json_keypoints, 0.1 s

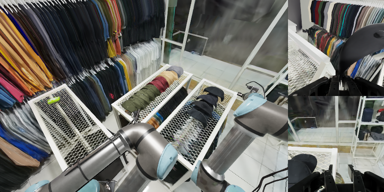R 699 -752 173, 65 -44 -62, -57 -82 -2, 41. L -169 592 400, 8 88 -47, 98 1 18, 9. Camera -61 62 955, 69 4 -72, 4 -100 -2
{"right": {"points": [620.6, -698.7, 247.9, 716.0, -726.6, 174.1, 681.1, -776.4, 172.9]}, "left": {"points": [-177.8, 486.8, 456.6, -154.4, 592.1, 402.3, -182.8, 591.8, 397.0]}}

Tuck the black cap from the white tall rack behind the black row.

{"right": {"points": [620.5, -698.8, 248.1, 715.6, -727.0, 174.3, 681.1, -776.3, 173.1]}, "left": {"points": [-93.7, 495.3, 453.0, -35.9, 587.4, 401.2, -54.3, 594.1, 396.6]}}
